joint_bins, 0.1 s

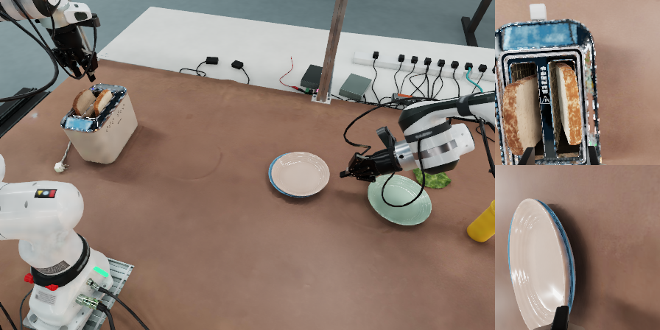R joints -7 38 36 -116 62 150 -38, 514 -127 80, -5 76 -65, 2 -65 -76, 0. L joints 23 -3 0 -119 0 115 22, 491 726 309, 0 -1 -100, 0 -100 1, 46. Camera -185 -17 894, 61 19 -77, 28 -96 -1

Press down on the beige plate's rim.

129 131 128 130 128 129 128 0 128 128 128 128 128 128 128 132
